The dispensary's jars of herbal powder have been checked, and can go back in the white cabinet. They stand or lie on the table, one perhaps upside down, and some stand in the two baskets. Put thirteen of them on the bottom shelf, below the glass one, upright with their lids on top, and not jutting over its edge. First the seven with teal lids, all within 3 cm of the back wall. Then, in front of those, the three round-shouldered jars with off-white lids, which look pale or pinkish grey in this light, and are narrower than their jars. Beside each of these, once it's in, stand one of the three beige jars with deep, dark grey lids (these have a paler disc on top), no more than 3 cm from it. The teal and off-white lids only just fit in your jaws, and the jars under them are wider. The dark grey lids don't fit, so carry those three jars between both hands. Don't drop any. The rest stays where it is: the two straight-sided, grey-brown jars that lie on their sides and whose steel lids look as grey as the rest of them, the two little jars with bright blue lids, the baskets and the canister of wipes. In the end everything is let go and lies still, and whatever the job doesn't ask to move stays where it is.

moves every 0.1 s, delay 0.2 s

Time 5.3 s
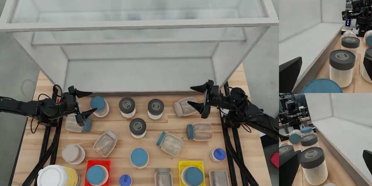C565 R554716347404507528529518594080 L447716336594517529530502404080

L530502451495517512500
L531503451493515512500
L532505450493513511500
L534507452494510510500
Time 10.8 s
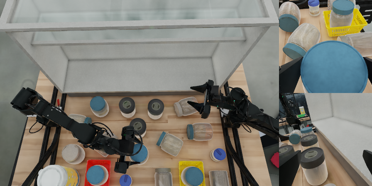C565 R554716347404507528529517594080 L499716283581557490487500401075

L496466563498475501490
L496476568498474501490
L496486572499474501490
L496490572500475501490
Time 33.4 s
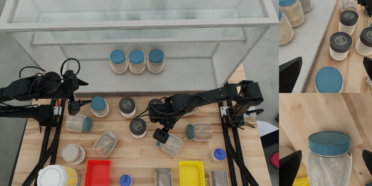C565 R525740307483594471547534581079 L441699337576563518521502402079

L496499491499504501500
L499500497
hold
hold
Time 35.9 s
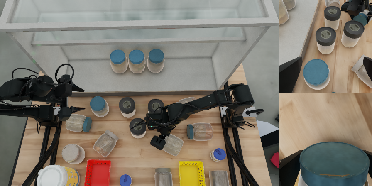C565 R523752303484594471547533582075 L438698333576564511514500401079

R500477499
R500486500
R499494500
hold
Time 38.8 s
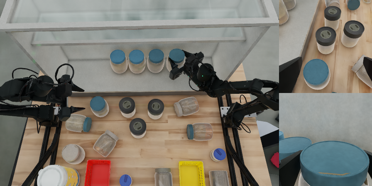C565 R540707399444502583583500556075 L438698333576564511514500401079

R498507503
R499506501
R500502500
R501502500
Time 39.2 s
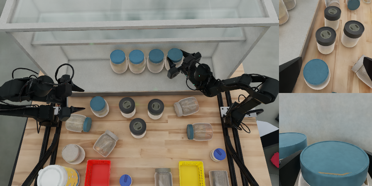C565 R540709401445499583583500555075 L438698333576564511514500401079

R500502500
R500502500
R500502500
R500502500
hold
R500501500500500500514 L499506501500498500500
R499500500500500500506 L498514502500496501500
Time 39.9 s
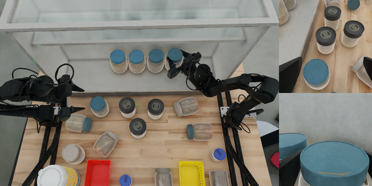C565 R540709401445499583583500555075 L438698333576564511514500401079

R502500497500500500505 L496531505499491502500
R504499493 L495544507499486502500
R510498484500499500500 L495556509500481501500
R513497476500498499500 L495560510502479499500
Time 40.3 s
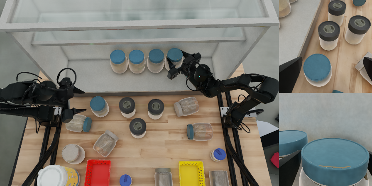C565 R540710399444500583583500556079 L437709334573566519524500403079

R512497467497495494500 L499552509502481496500
R509496462496491490500 L503542508502483493500
R506495459495489489500 L506524507501489493500
R505494458495488489500 L506514506501495496500
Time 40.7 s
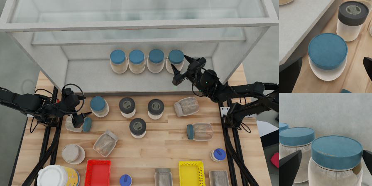C565 R545710387439508579579496561079 L436729338570560539549501413079

R505492455494485488500 L504505502
R506492452493483487500 L501502500
R509490450492481488500
R512489449491480488500
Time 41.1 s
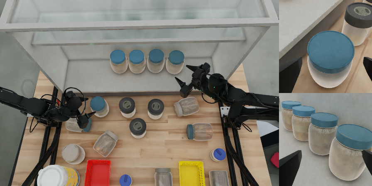C565 R546708369427526563563490577079 L438732339570557543553499415079

R515487449490480487500
R517486448488479486500
R519487452489481486500
R519488456490483487500
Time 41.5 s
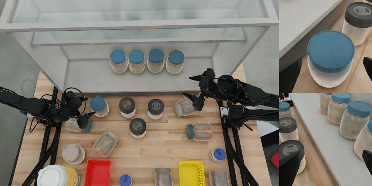C565 R552704349420548536537492592079 L438732339570557543553499415079

R513490469493488492500
R509492481495493495500
R503496492498497498500
R501497498
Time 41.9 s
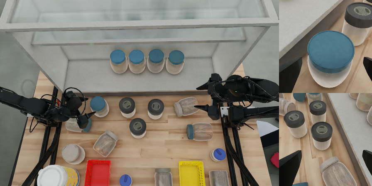C565 R558699335422561515519500598079 L438732339570557543553499415079

hold
hold
R500498500
R500498500
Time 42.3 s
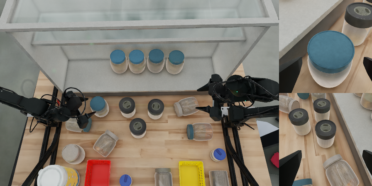C565 R558699335423561515519500598079 L438732339570557543553499415079

R499498500
hold
hold
hold
hold
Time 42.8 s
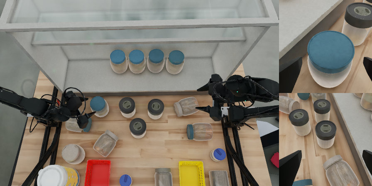C565 R558699335422561515519500598079 L438732339570557543553499415079

L504505503
L508510506
L512511509
L515510510
L514507509
L512505507
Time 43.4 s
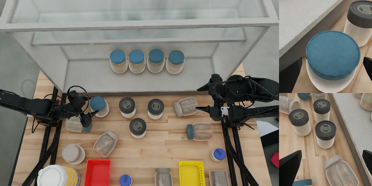C565 R558699335422561515519500598079 L442736342570557543553499415079

L508503505
L506503504
L503502502
L501501501
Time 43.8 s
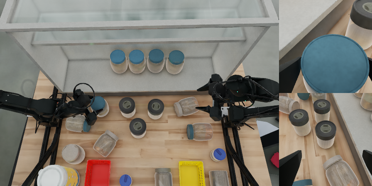C565 R558699335422561515519500598079 L446739344569559543553500415079

L500500500501500500460
L500499500501500500460
L500499500500500500460
L501498500500500500460
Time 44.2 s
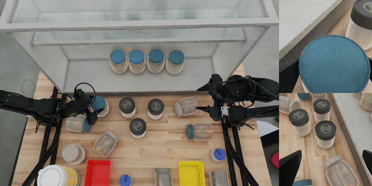C565 R558699335422561515519500598079 L446739345569558543553501415078

L500494500500500500460
L500490500
L500482500
L500475500
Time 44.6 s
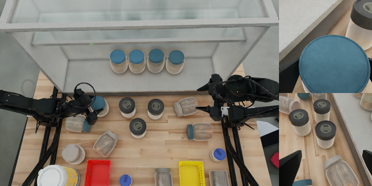C565 R558699335422561515519500598079 L446737345568559543553501415078

L500477500
L500483500
L500491500
L500495500
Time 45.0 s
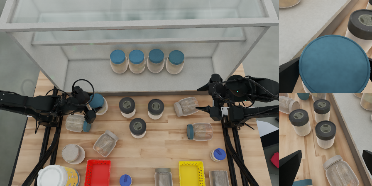C565 R558699335422561515519500598079 L446729345568559543553501415078

hold
hold
hold
L501494500
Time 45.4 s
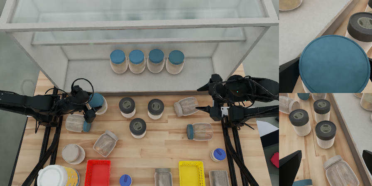C565 R558699335422561515519500598079 L446729345568559543553501415078

L500490499500499500490
L500474499499496500490
L499463500498494500490
L499453515496488498490
L498452528495483497490
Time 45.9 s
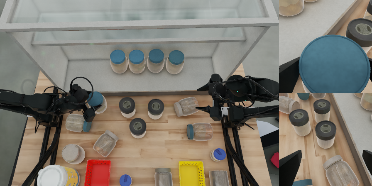C565 R558699335422561515519500598079 L446719344566559546557500418078

L495463544500478498490
L493476553506476499490
L494493560512477502490
L497500560515480503490
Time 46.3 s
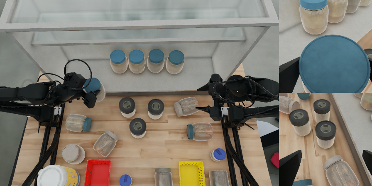C565 R558699335422561515519500598079 L445704363550556566580500440078

L501508559508486503490
L505509559500490500490
L508509551494495498490
L509508544492497498490
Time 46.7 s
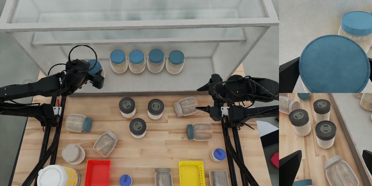C565 R558699335422561515519500598079 L445707385535551578589507455078

L507509529494498499490
L505510518496499499490
L504508507
L501506503
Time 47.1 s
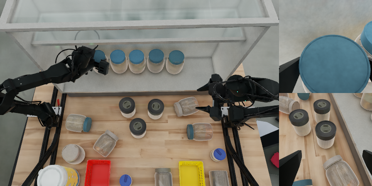C565 R558699335422561515519500598079 L448711397534557575591501459078

L500503500
L500502499
hold
hold
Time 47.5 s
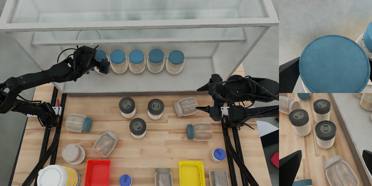C565 R558699335422561515519500598079 L448712398534557574591500459078

hold
R500503498500499497500 L500501500500500500514
R499506496500499493500 L500500500
R498516491499497485500 L498498496
R497524487498495478500 L497496493
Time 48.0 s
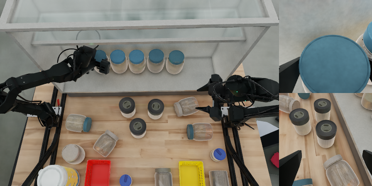C565 R558700334425564514517499598079 L448712398534557575591500459079

R496530480497494471500 L494494484500501500500
R495534475497494467500 L491492477500502500500
R495537473496495466500 L492489462500511503500
R496537472496495466500 L492488452499519505500
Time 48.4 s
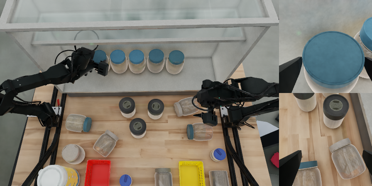C565 R556713325459591506508498600079 L445709390536557574590500456079

R498539473496495466500 L493488444499526506500
R500541474497496466500 L494488441499528506500
R502540481499496471500 L495489439499529504500
R503537485500496476500 L495489439498529501500
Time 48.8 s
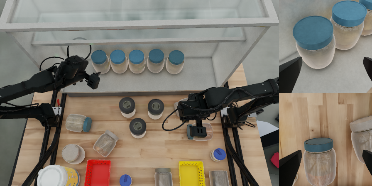C565 R555727316499600500502500600079 L443705371552562559572505431079

R503528492501497484500 L495490440498529500500
R503519495501499491500 L494490439497530499500
R502509498500499497500 L494491447498527499500
R501503500 L495492455498524500500
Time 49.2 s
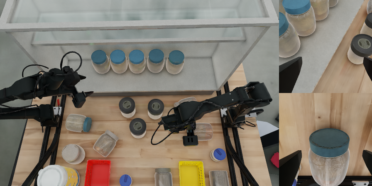C565 R556738312524597501499499600079 L440701347570564532539503408079

L497494470499516500500
L498495481499510500500
L499498492500504500500
L500498497
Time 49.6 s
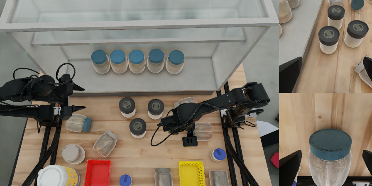C565 R556739312524597501499500600079 L438699333576564512515500401079

hold
hold
hold
hold
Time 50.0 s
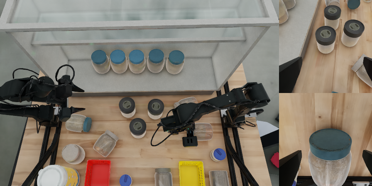C565 R556739312524597501499500600079 L438698332576564511514501401079

R502506500
R504513500
R506520500500499499500
R506523500
R505522500
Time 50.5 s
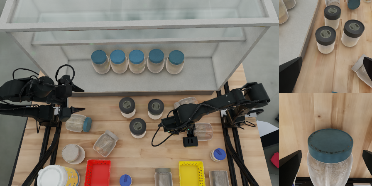C565 R558743312524597501498500600079 L438698332576564511514501401079

R505518500
R503514500
R504512500
R502509500
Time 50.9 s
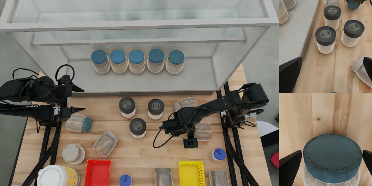C565 R559751312524597501497500600079 L438698332576564511514501401079

R502506500
R501504500
hold
R501501500500500500460
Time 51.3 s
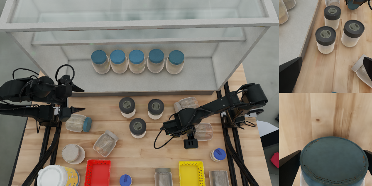C565 R560753312524597501497500600079 L438698332576564511514500401079

R501499500500500500460
R500498500500500500460
R500497500500500500460
R500494500500500500460
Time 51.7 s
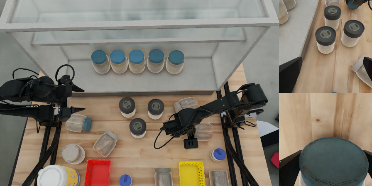C565 R560753312524597501497500600075 L438698332576564511514500401079

R500490501
R500482500
R500477500
R501480500
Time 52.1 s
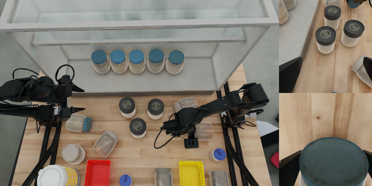C565 R560749312524597501497500600075 L438698332576564511514500401079

R501486500
R501493501
R500497500
hold
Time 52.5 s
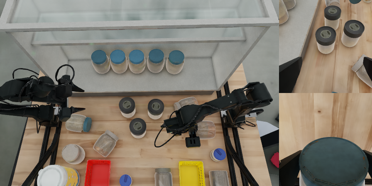C565 R560743312524597501497500600075 L438698332576564511514500401079

hold
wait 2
R499496505501501503490
R498492509502502506490
R497481521508505511490
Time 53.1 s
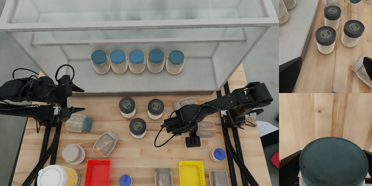C565 R560742312523597500497500600075 L438698332576564511514500401079

R497473532515507515490
R499466544522510517490
R501464550525511517490
R502464554526515516490
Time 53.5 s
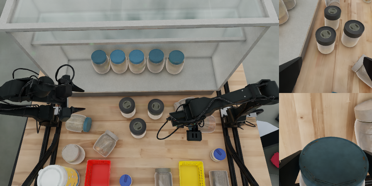C565 R559733324505598517507482598075 L438698332576564511514500401079

R502465555525519515490
R501468555523523516490
R501470556521524516490
R501472556521525516490
